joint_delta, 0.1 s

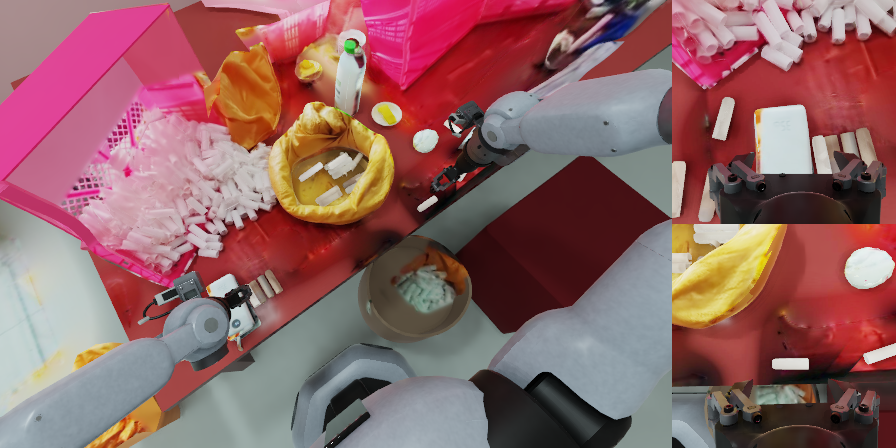R joints -81 -45 1 104 125 -29 -14, 356 -511 153, 17 0 -98, -1 -100 0, 84. L joints 133 56 -75 -115 -149 3 -48, 450 98 84, 36 -8 -93, -16 -99 2, 89. Camera 173 -32 907, 31 -23 -92, -59 -81 0

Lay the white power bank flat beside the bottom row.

R500500500500500500500501 L499494497489477493472501
